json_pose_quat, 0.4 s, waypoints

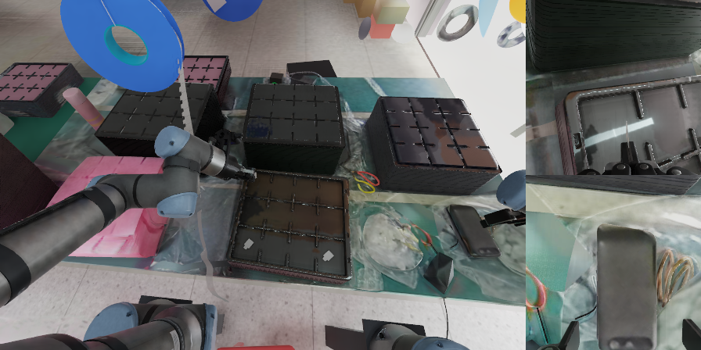R 346 -622 119, 8 1 -100, 12 -99 0, 87. L 439 100 139, 25 -48 -84, -25 -87 42, 2. Camera 66 1 750, 53 9 -84, 9 -99 -4
{"right": {"position": [0.346, -0.622, 0.119], "rotation": [0.003, -0.997, -0.061, -0.041], "gripper": 0.087}, "left": {"position": [0.439, 0.100, 0.139], "rotation": [0.237, 0.955, -0.091, 0.154], "gripper": 0.002}}

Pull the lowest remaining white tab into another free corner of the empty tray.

{"right": {"rotation": [0.003, -0.997, -0.061, -0.042], "gripper": 0.088}, "left": {"position": [0.441, 0.076, 0.099], "rotation": [0.259, 0.953, -0.083, 0.136], "gripper": 0.000}}
